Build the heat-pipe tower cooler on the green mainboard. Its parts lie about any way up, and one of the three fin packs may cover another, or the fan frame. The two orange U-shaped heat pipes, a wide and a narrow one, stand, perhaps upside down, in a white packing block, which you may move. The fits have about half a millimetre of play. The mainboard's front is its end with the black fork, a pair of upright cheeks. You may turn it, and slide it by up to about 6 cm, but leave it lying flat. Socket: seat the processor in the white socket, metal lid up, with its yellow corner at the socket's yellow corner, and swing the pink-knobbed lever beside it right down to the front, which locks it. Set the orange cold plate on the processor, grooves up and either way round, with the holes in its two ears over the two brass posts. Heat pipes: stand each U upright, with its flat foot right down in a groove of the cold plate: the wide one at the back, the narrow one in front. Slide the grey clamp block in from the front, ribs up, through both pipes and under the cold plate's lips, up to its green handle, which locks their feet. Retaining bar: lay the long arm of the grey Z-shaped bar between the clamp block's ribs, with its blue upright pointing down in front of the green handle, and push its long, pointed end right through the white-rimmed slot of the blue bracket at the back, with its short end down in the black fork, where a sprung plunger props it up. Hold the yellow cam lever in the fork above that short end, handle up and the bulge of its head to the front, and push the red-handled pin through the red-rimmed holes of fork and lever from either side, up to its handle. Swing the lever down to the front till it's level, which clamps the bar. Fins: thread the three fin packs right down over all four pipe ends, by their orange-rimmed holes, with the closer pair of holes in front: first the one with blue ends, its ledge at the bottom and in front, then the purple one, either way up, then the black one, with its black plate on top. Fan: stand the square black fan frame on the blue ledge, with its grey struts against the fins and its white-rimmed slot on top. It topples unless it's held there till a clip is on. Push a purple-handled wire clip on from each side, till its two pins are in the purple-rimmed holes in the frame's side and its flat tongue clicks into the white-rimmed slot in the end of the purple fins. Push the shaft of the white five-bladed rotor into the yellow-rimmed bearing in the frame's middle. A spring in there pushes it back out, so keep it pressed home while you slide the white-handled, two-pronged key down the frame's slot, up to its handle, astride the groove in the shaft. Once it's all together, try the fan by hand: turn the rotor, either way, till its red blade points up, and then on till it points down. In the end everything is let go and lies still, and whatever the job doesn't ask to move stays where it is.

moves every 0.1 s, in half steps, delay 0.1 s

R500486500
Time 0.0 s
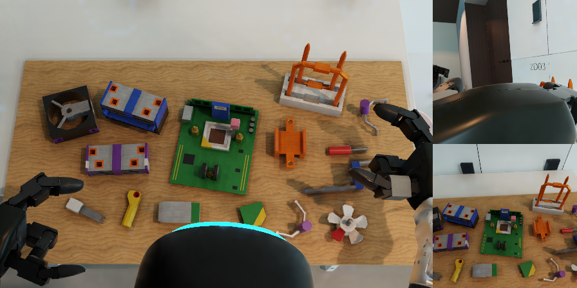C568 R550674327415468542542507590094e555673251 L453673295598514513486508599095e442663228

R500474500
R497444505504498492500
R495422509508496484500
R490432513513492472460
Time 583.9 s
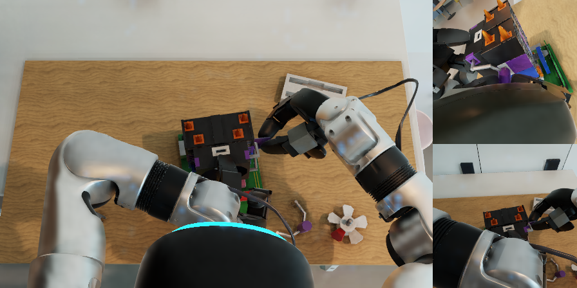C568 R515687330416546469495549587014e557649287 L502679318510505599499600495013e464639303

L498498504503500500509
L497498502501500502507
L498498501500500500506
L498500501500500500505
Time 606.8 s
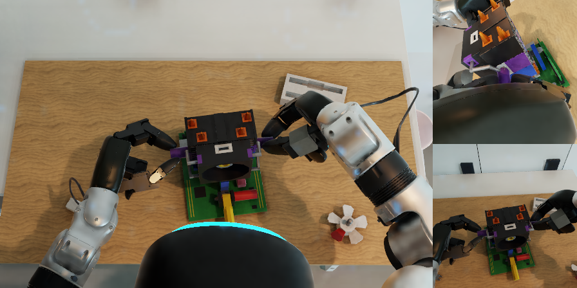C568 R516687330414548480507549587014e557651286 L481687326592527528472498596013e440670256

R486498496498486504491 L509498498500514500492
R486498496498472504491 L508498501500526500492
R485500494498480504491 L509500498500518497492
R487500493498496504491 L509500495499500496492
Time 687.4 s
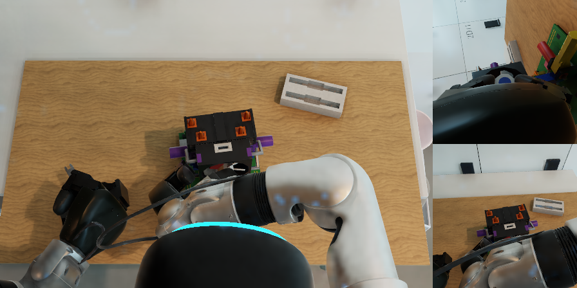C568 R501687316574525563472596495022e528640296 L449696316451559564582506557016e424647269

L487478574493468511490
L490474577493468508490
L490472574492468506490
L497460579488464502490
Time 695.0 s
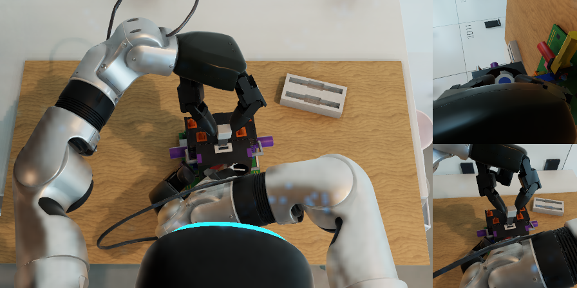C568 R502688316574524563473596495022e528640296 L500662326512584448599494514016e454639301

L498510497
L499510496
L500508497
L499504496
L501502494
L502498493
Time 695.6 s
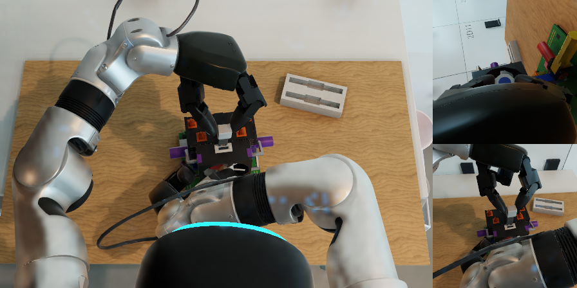C568 R502688316574524563473596495022e528640296 L501662326512584448599495514016e454639301

L502496496
L499492498
L500492500
L500492500
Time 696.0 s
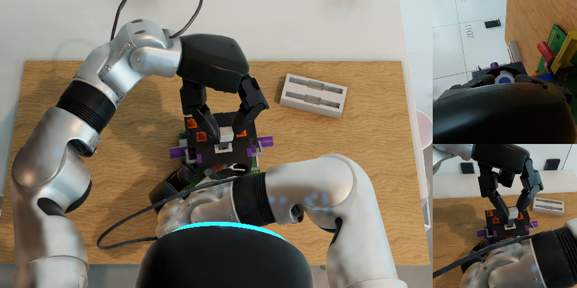C568 R502688316574524563473596495022e528640296 L501662325511584447599496514016e453639301

L500494500
L500494500
L500494500
L498494501
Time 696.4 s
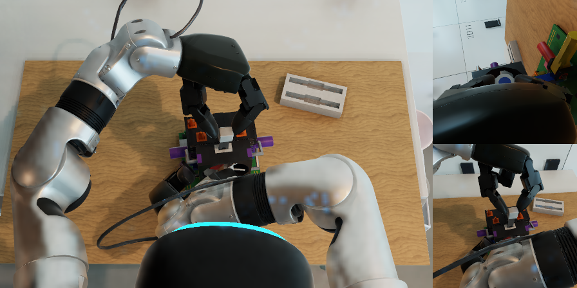C568 R502688316574524563473596495022e528640296 L501662325511584447599496514016e453639301

L500494500
hold
hold
hold
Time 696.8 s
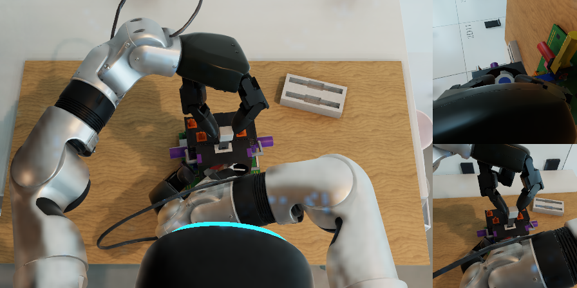C568 R502688316574524563473596495022e528640296 L501661325511584447599496514016e453639301

hold
L498502501
L500506500
L498508501
L500510500
L500512500
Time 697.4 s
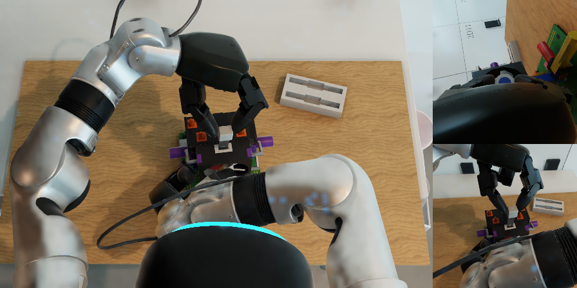C568 R502688316574524563473596495022e528640296 L501661325511584447599496514016e453639301

L502514499
L502514499
L502514499
L502512499
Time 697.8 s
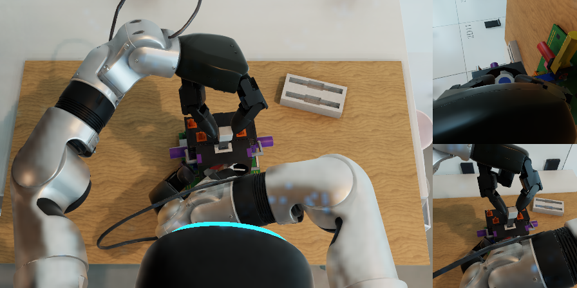C568 R502688316574524563473596495022e528640296 L501662326511584447599496514016e453639301

L502510499
L500510500
L500510500
L500500500500500500490
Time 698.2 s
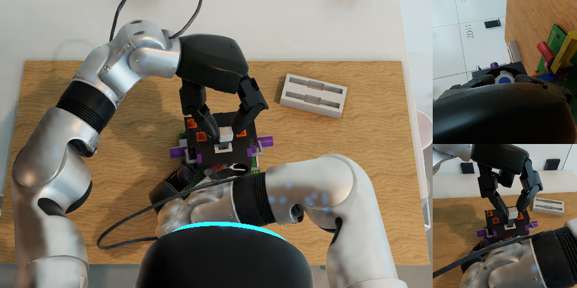C568 R502688316574524563473596495022e528640296 L501663326511584447599495514016e453639301

L500500500
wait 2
L499498498
L498498497
hold
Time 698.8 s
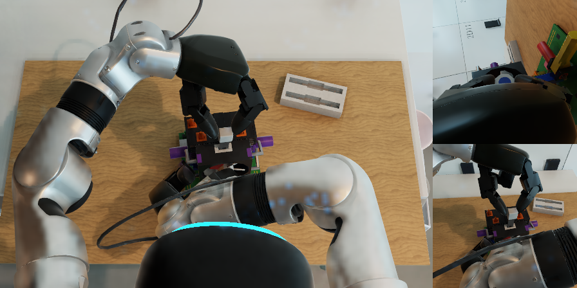C568 R502688316574524563472596495022e528640296 L501663325511584447599496514016e453639301

hold
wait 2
L500502500
L500506500
L500508500
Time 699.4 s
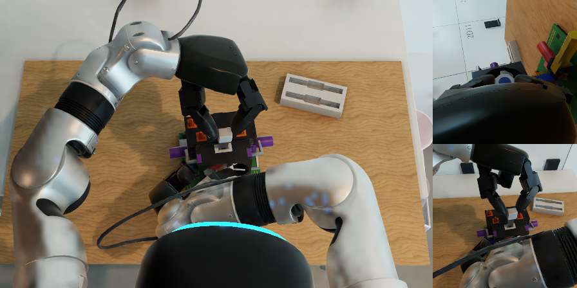C568 R502688316574524563472596495022e528640296 L501663325511584448599495514016e453639301

L502510499
L502510499
L502510499
L502508499
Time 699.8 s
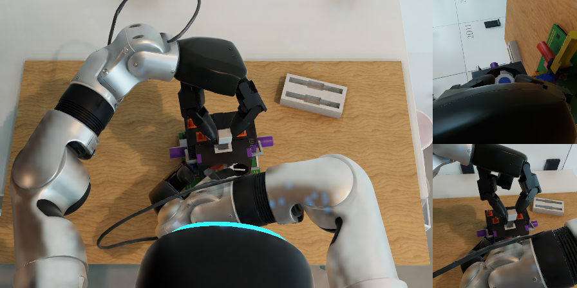C568 R502688316574524563472596495022e528640296 L501664325512584448599495514016e453640301

L502506499
L502504499
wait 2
L502502499500500500507
hold
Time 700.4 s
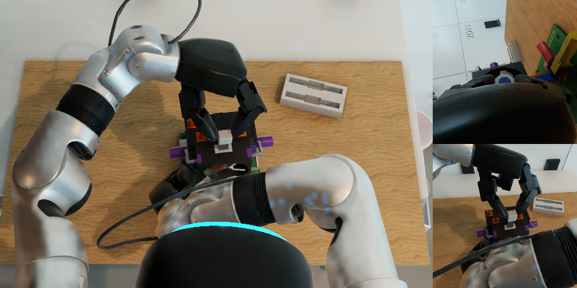C568 R502688316574524562472596495022e528640296 L501665325512584448599495514016e453640301

hold
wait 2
L500508500
L500514500
L498518501
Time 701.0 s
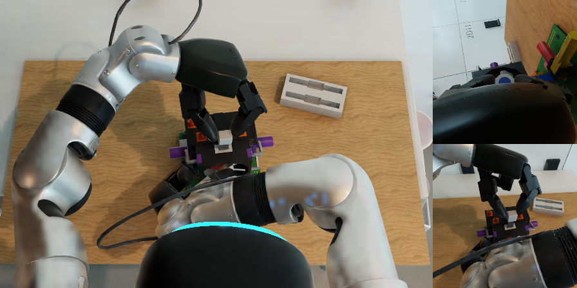C568 R502688316574524562472596495022e528640296 L501665325512585448599494514016e453640301

L497524500
L497528500
L498526497
L496528498
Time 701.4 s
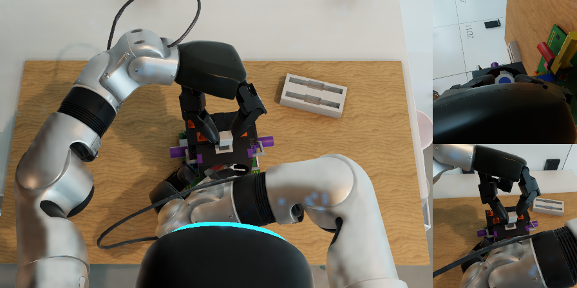C568 R502688316574524562473596495022e528640296 L501667326513585448599493514016e454641301

L498524497
L498526497
L498524497
L498518497
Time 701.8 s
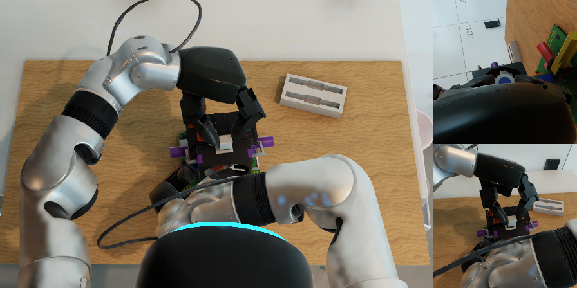C568 R502688316574524562473596495022e528640296 L501670326513585449599493515016e455643301

L498518497
L499520496
L499518496
L499512496
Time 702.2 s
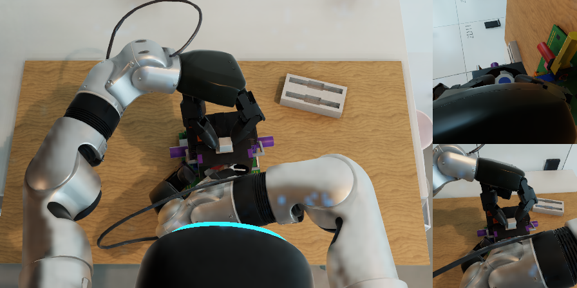C568 R502688316574524562473596495022e528640296 L501672326513585448599494515016e455643301

L499508496
L499508496
L499508496
L498506497
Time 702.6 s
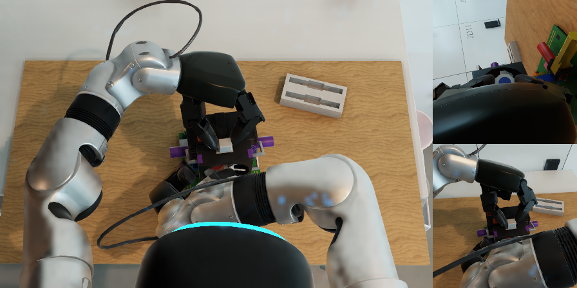C568 R502688316574524562473596495022e528640296 L501673326513585448599494515016e456643301

L499506496
L499504496
L499504496
L499502496498502501514
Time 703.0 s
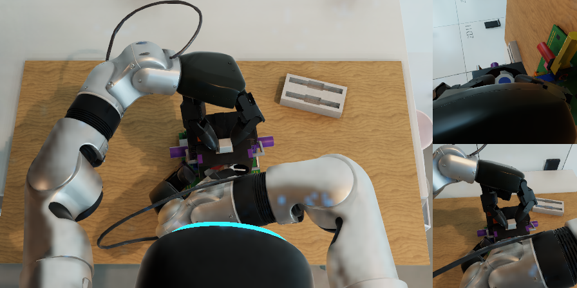C568 R502688316574524562473596495022e528640296 L501673326513585448599494515016e456644301

L499502498498502501514
L499502498498502501506
L498498501500498500505
L496488508502498499505
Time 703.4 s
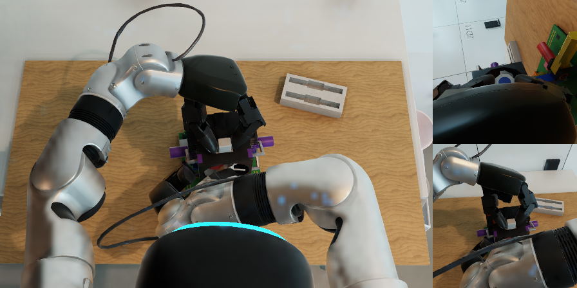C568 R502688316574524562473596495022e528640296 L501674325511584447599495514018e457644301

L497480512502498499505
L495470519502498499505
L497462522
L496460524
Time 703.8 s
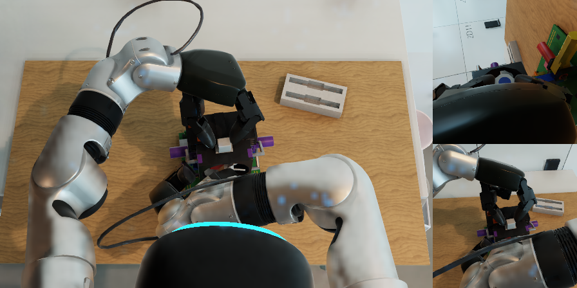C568 R502688316574524562473596495022e528640296 L500671327511584447599496513019e459642302

L494460525
L494472518
L493484511
L492494506
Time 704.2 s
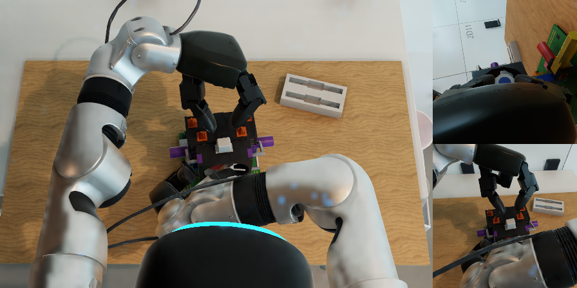C568 R502688316574524562472596495022e528640296 L500667330511584447599495514019e464638303

L498494504
L501492504
L501492504
L500494503
